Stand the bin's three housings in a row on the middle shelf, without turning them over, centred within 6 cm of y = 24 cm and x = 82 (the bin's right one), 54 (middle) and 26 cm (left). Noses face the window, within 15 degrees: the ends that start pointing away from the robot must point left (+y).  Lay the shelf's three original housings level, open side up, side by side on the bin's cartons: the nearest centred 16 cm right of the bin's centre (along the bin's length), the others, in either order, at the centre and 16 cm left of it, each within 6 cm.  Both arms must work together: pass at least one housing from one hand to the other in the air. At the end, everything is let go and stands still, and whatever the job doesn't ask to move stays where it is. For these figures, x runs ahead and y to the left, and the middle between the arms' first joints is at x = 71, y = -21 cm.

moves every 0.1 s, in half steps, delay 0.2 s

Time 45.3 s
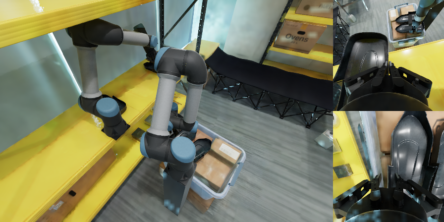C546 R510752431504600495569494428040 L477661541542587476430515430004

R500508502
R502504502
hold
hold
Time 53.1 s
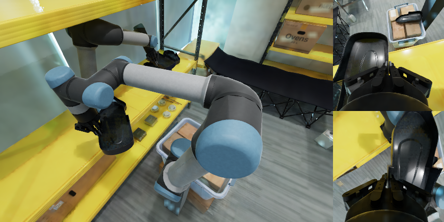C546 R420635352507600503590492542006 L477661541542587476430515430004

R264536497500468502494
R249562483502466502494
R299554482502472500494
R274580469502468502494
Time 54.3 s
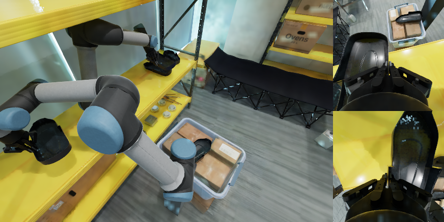C546 R340660343504600506567493574006 L477661541542587476430515430004

R378644421500476500494
R392642420500478500494
R411632425500480500494
R424620431500482500494
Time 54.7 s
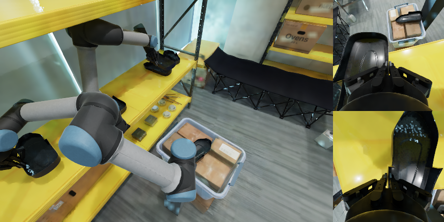C546 R322679333503600507558493581006 L477661541542587476430515430004

R443598443500486500494
R462566462500490500494
R478540478500494500494
R490520488
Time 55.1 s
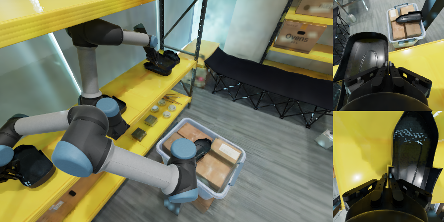C546 R312693325503600507552493585006 L477661541542587476430515430004

R495510493
R497506496
R498502498
hold
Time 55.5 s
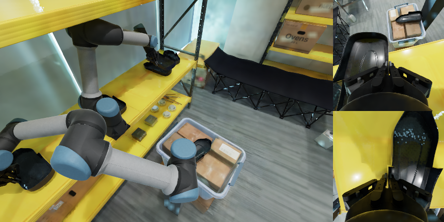C546 R310696323503600507551493586006 L477661541542587476430515430004

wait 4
R502502500
R502504500
R502506500
R502508500498500502494
R502510500
R502510500
R502508500
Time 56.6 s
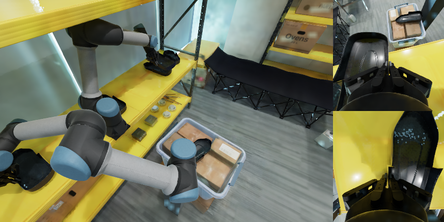C546 R310697323502600507550493586006 L477661541542587476430515430004

R502506502
R502504502
R500504502498500502494
R500504502
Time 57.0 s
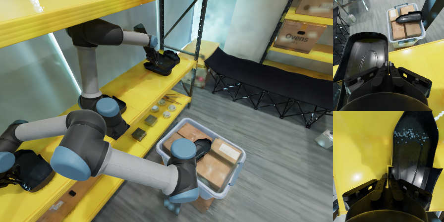C546 R310699323502600506550494586006 L477661541542587476430515430004

R500504502
R500504502
R501504504
R501504504
